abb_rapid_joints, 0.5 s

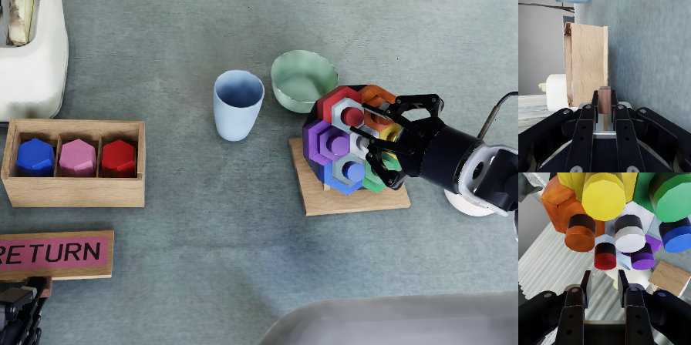R joints -24 -29 39 -88 -90 16 -9, 490 -119 161, 73 58 -36, -66 47 -59, 33. L joints 14 47 -39 -84 -132 30 -5, 308 323 52, 91 -26 -33, -34 -1 -94, 17. Camera -24 178 845, 53 -17 -83, -11 -99 13
T_ROB_R: MoveAbsJ [-24.4,-28.9,39.1,-88.4,-90.1,15.7,-9.3], vmax, fine, tool0;
T_ROB_R: g_MoveTo 32.6;
T_ROB_L: MoveAbsJ [14.1,46.5,-39.4,-84.0,-131.9,30.1,-4.9], vmax, fine, tool0;
T_ROB_L: g_MoveTo 16.6;

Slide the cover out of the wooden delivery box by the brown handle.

T_ROB_R: g_MoveTo 32.1;
T_ROB_L: MoveAbsJ [13.5,45.2,-39.7,-81.9,-132.1,31.0,-3.9], vmax, fine, tool0;
T_ROB_L: g_MoveTo 0.0;
